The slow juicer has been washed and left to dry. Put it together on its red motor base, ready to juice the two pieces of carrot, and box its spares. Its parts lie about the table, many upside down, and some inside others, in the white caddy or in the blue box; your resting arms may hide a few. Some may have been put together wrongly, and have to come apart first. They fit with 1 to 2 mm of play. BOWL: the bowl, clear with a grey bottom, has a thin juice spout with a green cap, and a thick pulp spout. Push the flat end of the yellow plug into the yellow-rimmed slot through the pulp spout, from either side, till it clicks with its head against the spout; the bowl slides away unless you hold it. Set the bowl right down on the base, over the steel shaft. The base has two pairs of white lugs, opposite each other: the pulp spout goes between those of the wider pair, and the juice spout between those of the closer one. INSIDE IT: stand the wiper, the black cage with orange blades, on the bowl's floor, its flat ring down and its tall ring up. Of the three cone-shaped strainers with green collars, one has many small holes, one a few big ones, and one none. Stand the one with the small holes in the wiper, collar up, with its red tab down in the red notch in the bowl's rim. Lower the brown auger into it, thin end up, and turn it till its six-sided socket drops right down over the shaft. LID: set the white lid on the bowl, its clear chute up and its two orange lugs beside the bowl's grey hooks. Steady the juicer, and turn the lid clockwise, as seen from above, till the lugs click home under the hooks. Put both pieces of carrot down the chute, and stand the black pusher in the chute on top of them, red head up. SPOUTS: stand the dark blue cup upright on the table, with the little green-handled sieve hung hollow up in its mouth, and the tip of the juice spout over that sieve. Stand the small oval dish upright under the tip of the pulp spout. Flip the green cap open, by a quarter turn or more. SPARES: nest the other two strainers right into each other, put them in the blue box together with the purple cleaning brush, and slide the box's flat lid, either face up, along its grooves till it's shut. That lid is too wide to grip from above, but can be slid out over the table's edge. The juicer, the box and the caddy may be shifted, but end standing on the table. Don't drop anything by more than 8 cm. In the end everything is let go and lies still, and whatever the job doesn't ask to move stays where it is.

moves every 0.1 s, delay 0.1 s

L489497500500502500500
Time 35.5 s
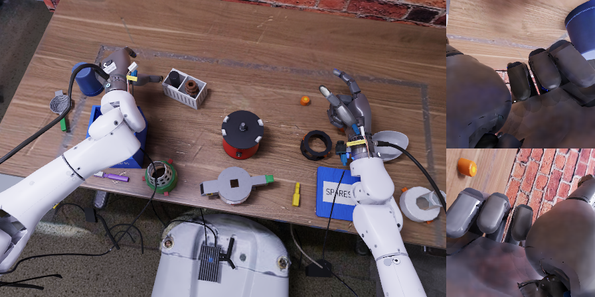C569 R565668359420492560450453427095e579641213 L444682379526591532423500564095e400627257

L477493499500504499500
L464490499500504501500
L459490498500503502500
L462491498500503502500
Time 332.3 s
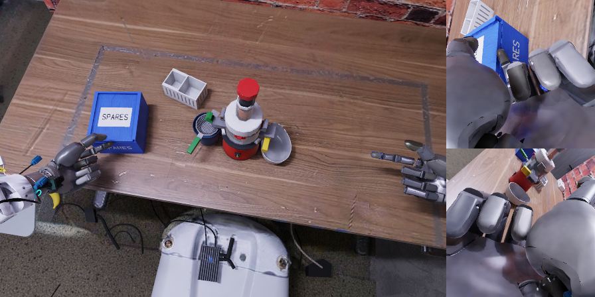C569 R589653305404482522516402490092e614605200 L426675324587502550499600498030e380624199

L501499502
hold
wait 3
L500500491
L500500481
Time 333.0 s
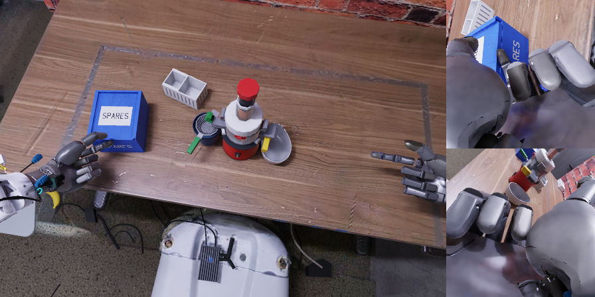C569 R589653305404482522516402490092e614605200 L427675324587502549499600499030e380624199

L499493471500500500521
L499486466500500500521
L498483470500500500527
L498485476499500500520
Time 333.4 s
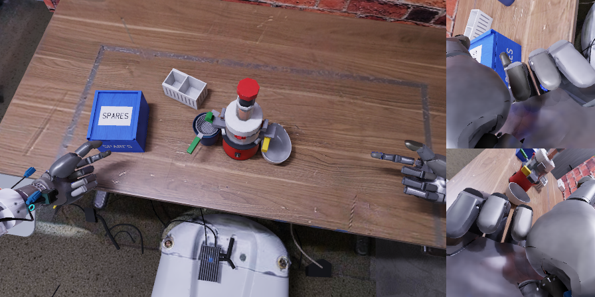C569 R589653305404482522516402490092e614605200 L427670314587501549499600500054e381621190

L498492487499500500509
L498498494
L499501498
hold
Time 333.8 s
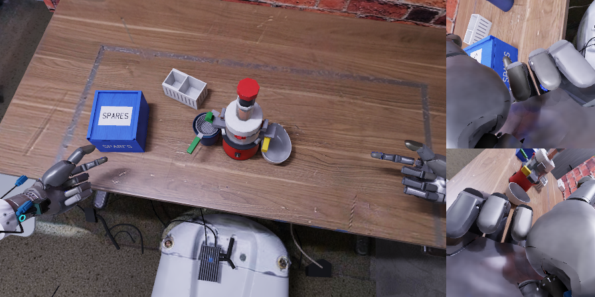C569 R589653305404482522516402490092e614605200 L426667310587501549499600499067e380619185

hold
hold
hold
hold
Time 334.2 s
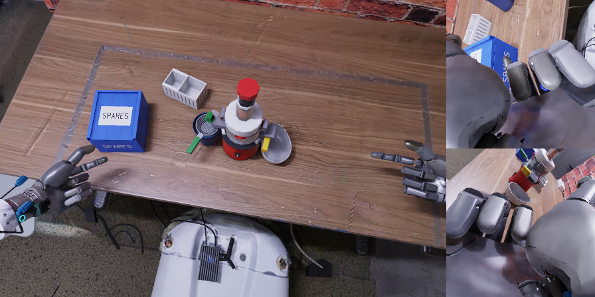C569 R589653305404482522516402490092e614605200 L426667310587501549499600499067e381619185

hold
hold
hold
hold
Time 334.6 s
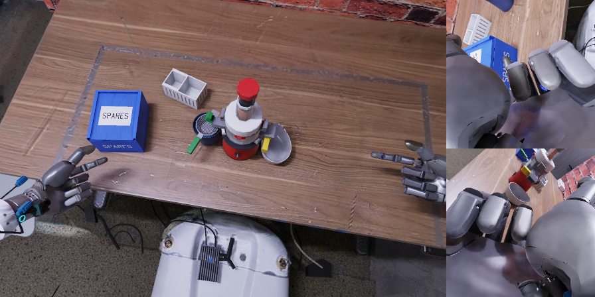C569 R589653305404482522516402490092e614605200 L426668310587501549499600499067e381619185

hold
hold
hold
hold
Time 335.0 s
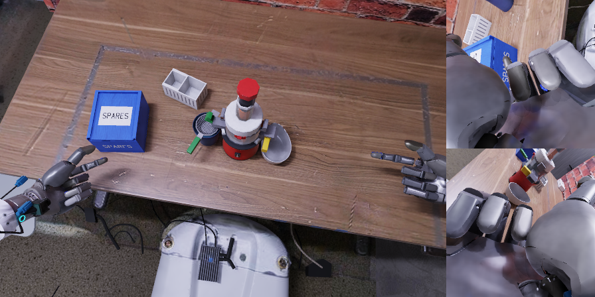C569 R589653305404482522516402490092e614605200 L426668310587501549499600499067e381619185

done
